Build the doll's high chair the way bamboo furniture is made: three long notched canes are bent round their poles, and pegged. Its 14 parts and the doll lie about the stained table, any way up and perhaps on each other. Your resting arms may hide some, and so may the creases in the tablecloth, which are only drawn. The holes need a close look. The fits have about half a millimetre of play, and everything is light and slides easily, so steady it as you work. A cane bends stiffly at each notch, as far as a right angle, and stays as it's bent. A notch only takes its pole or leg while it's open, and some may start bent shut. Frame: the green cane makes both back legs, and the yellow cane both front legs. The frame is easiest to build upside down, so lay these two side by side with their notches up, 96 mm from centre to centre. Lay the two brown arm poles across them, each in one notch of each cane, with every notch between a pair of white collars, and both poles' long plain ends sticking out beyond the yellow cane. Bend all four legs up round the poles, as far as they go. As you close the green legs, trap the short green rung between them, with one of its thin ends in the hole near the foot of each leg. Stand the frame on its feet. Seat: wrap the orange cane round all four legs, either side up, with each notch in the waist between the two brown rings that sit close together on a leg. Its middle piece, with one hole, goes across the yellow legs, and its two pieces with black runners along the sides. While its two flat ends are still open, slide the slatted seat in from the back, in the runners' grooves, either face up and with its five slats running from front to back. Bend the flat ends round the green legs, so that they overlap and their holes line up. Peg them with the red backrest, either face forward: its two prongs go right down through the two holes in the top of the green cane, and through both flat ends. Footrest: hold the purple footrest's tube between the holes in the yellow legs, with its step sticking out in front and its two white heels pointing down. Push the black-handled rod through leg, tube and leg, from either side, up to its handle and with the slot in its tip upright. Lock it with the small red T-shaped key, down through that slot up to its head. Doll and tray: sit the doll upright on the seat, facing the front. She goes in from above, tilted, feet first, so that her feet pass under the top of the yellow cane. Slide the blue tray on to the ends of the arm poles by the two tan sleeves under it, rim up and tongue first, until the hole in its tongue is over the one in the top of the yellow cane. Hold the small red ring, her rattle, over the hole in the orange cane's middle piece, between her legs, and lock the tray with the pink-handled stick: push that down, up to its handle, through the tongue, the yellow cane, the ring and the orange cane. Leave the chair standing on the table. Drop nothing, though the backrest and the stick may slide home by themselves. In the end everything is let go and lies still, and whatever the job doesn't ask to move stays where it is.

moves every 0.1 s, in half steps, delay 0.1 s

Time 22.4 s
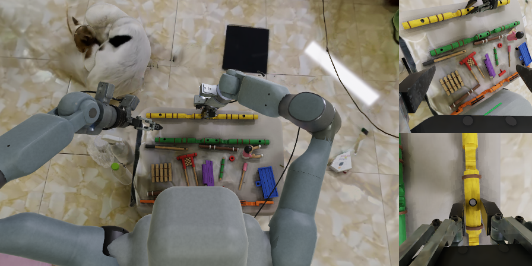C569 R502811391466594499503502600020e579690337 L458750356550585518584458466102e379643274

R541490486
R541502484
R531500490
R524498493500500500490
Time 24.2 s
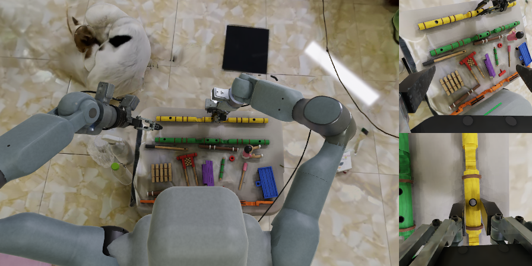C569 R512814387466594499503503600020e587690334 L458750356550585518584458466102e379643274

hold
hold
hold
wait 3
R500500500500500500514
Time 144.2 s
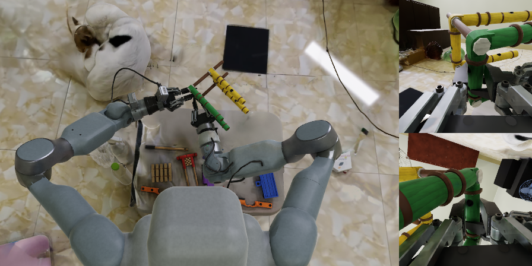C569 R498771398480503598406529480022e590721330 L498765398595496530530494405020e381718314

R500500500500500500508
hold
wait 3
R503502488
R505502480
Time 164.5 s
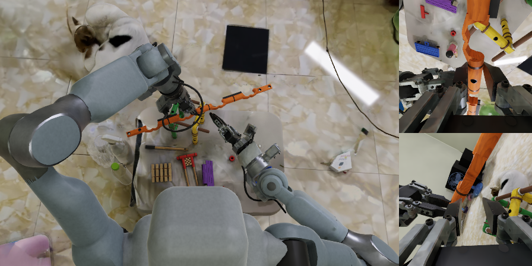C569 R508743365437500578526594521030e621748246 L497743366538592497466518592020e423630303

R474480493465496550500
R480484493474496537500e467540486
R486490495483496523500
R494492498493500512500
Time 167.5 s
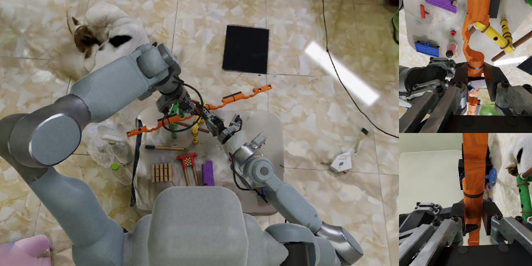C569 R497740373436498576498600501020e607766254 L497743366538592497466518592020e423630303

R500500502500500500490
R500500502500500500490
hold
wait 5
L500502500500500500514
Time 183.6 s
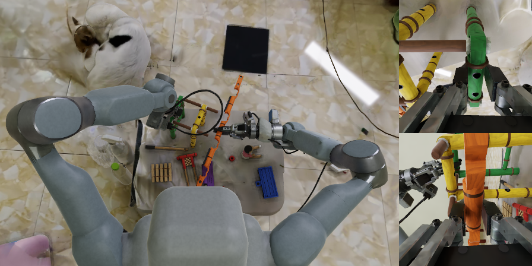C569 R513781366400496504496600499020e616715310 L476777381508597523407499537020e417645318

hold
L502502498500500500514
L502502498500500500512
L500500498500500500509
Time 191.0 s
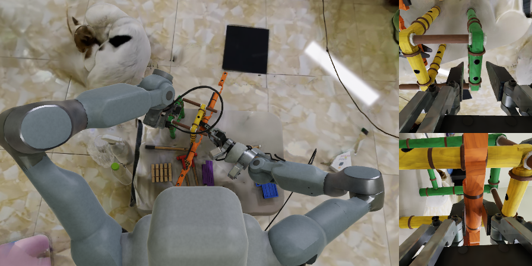C569 R498787375425502566500400502020e620731296 L475767379508597523407499537030e415640312

hold
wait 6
R492500502
R484500505502500500490
R488498503
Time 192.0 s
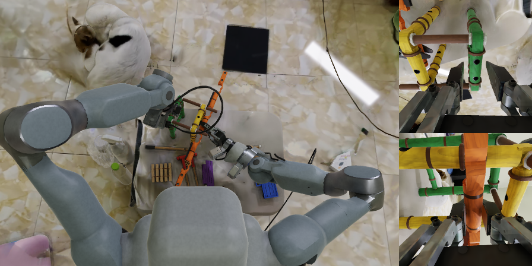C569 R496787375425501566500400502020e619731297 L475767379508597523407499537030e415640312

R492500504
R490502505
R488502505
R488502505
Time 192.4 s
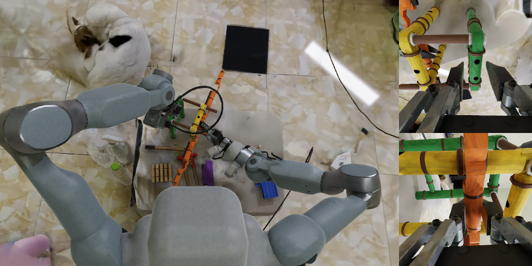C569 R494786376425501566500400502020e618732298 L475767379508597523407499537030e415640312

R488502505
R488500505
R494502504
hold
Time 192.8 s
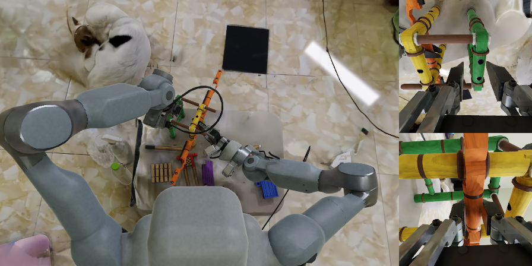C569 R492787377425501566500400502020e617733299 L475767379508597523407499537030e415640312

hold
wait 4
L499496484
L500492466
L504486430
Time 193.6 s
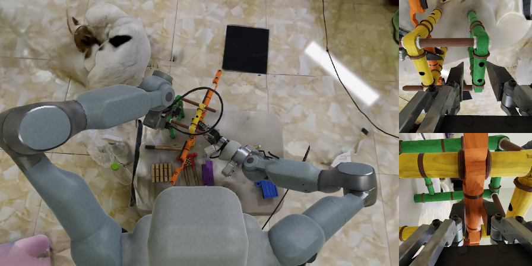C569 R492787377425501566500400501020e617733300 L475767375508597523407499537030e414638310

L507482400502498500500
L518500383500498502489
L528518381500500504489
L543554400500500504479e534508532
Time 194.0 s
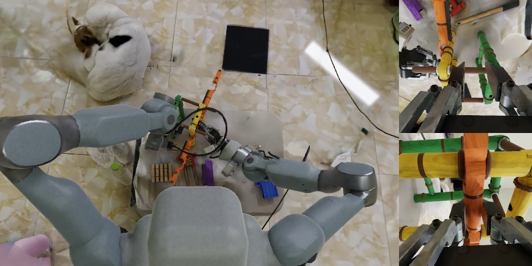C569 R492787377425501566500400501020e617733300 L479767354507597524406498534022e416635306

L554578421500498504484e548538573
L548582426496500504491
L539568436496502502500
L519558471e513558559
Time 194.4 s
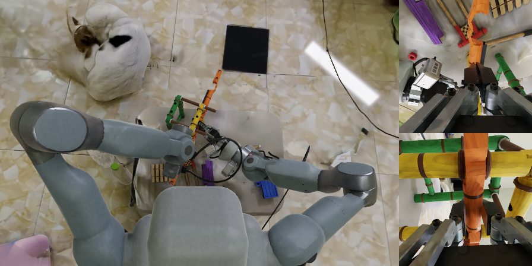C569 R492787377425501566500400501020e617733300 L488781341504597524406496533002e423640316

L506556496e489570560
L504534502
L504510500
L504498506
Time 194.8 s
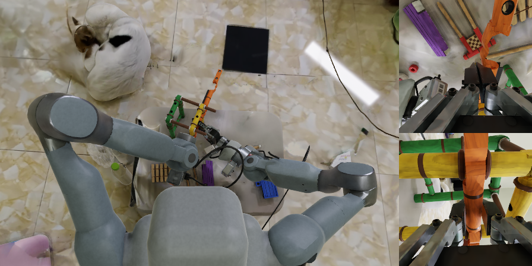C569 R492787377425501566500400501020e617733300 L489788340504597523406496533002e424648323

L502498506
L502500504
hold
L486500509
L471500517
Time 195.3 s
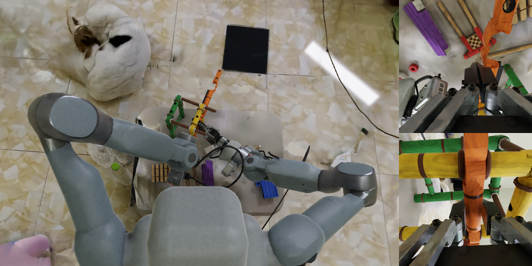C569 R492787377425501566500400501020e617733300 L488788341505597523406496533002e422648323

L463500522e452514494
L463498522e450518495
L467500522
L469502528
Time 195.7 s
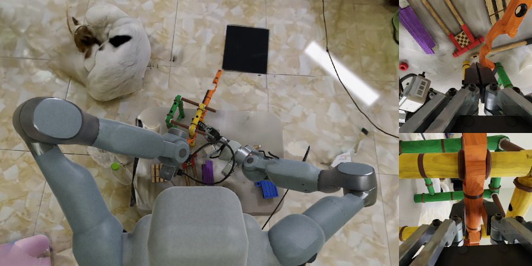C569 R492787377425501566500400501020e617733300 L481788344505597523406496534002e415650321

L472500537
L474498539
L478498541
L480498543
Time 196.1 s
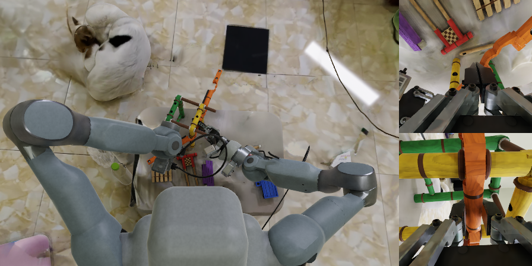C569 R492787377425501566500400501020e617733300 L477788350504597523406496534002e411650320

L484498545
L488498547
L492498546e490516505
L494498542e492516508
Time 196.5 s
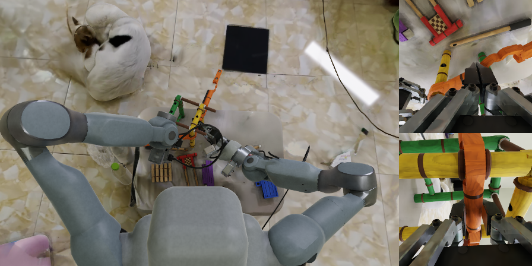C569 R492787377425501566500400501020e617733300 L474788358504597523406496534002e409651319

L498498532
L503498526
L503500524
L505500522
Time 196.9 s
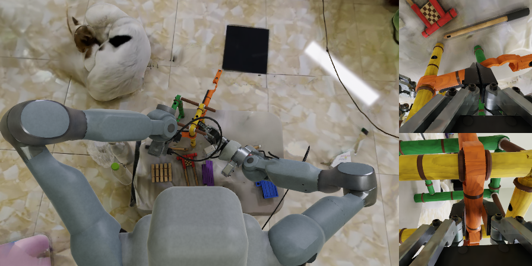C569 R492787377425501566500400501020e617733300 L474788363504597523406496533002e408653320

L503498520
L503498518
L505498520
L505498520
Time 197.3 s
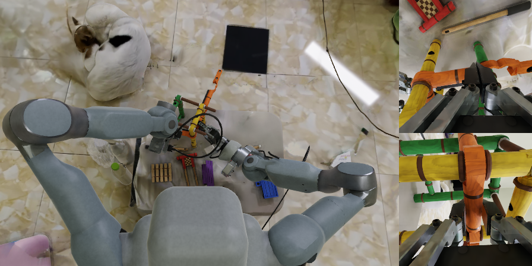C569 R492787377425501566500400501020e617733300 L474788365504597523406496533002e409654321

L503498514
L503498510
L502498508
L502498506
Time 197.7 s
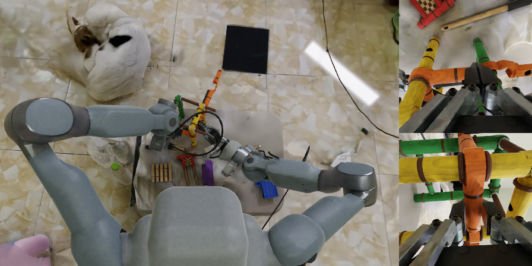C569 R492787377425501566500400501020e617733300 L475788367504597523406496533002e410654322

L502498506
L502498506
L502498506
L502498506
L502498506
L502498504
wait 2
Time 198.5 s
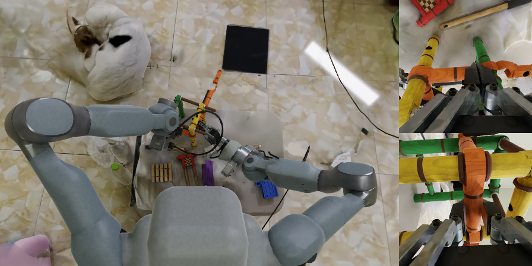C569 R492787377425501566500400501020e617733300 L475788367504597523406496533002e409653321

L498488492
L495476484
L495464482
L497460484
L499470490
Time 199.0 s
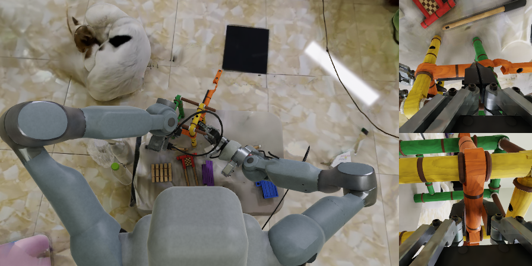C569 R492787377425501566500400501020e617733300 L474782365504597524406496533002e408651318

L498482494
L496492494
L498496496
L498500494
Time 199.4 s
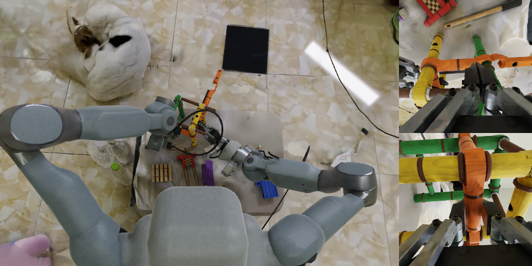C569 R492787377425501566500400501020e617733300 L474779365504597524406496533002e407649316

L498502494
L498500496
L498500496
L498500496
L498500496
L498500496
L498500496
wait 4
L498516502
L498526502500498500500
L498530502
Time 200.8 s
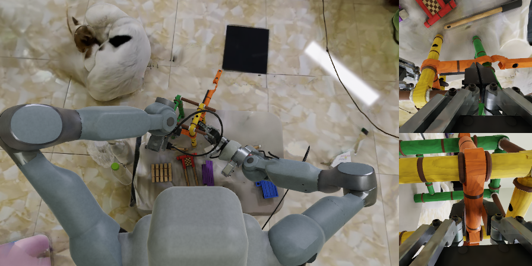C569 R492787377425501566500400501020e617733300 L474782364504597524405496532002e407650317

L500524504
L500520506
L500518506
L500516506
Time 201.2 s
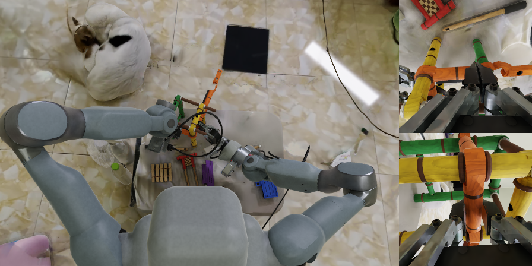C569 R492787377425501566500400501020e617733300 L474785365504597524405496532002e408652319

L502516504
L502518504
L500512504
L498506502
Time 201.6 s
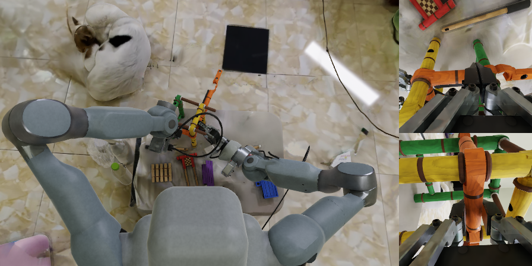C569 R492787377425501566500400501020e617733300 L474788365504597524405496532002e409653321

hold
hold
L502502508
L503502514
L505502516
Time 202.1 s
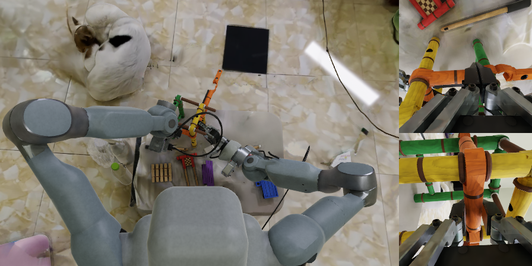C569 R492787377425501566500400501020e617733300 L474788366504597524405496532002e409654321

L505502512
L504500506
L504500504
L504500502
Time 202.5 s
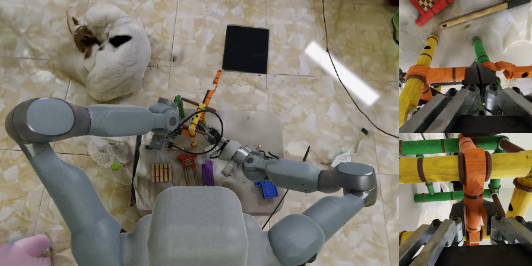C569 R492787377425501566500400501020e617733300 L474789368504597523405496532002e409653321

L504500502
L504498502
L504498502
L504500502
L502500504
L502500504
L504500502
L502498502
L502498504
L502500502
L502500502
L502498504
L502498502
L502498502
L502500504
L502500504
L502498502
L502498502
L502500502
L502498504
L502498504
L502500502
L500488494
L497478486
L499464486
L501458486
L502466494
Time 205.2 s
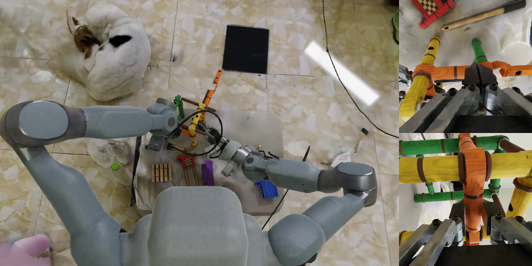C569 R492787377425501566500400501020e617733300 L474783365504597523405496532002e408651318

L500478496
L500490498
L502496500
hold
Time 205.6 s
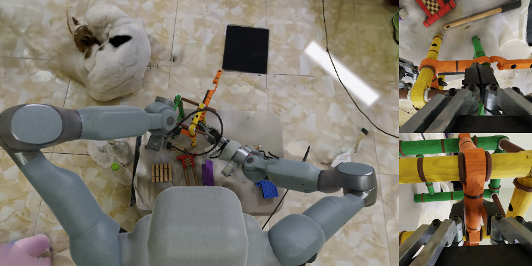C569 R492787377425501566500400501020e617733300 L474780364504597524405496532002e407649316

hold
L502484500496496498500
L502468500494492496500
L517432527491478488500
L530410540485468481500
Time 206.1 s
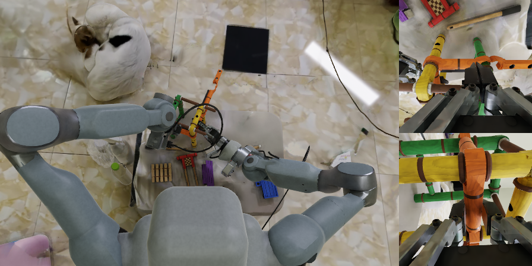C569 R492787377425501566500400501020e617733300 L475774363506598516403502524002e407647315

L552420579487462479500
L567446594485460477500
L577480602485462479500e541546562
L575502606485464481500e540568572
